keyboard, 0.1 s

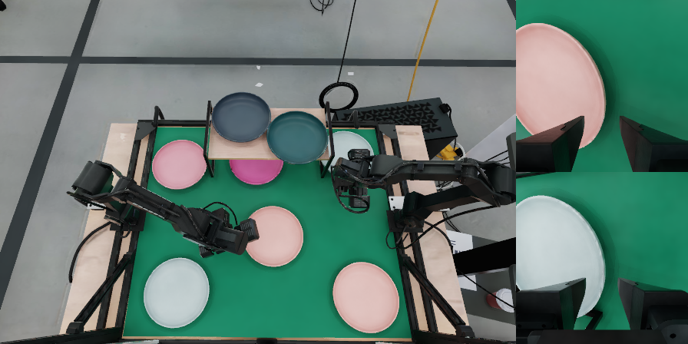R 327 949 403, 3 92 40, -1 40 -92, 35. L -58 943 187, 40 91 8, -88 41 -23, 36. Camera 1013, 0 91 41, 100 0 0

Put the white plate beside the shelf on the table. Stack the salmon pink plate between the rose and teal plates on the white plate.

R> f5 w2 L> d3 f5 w1
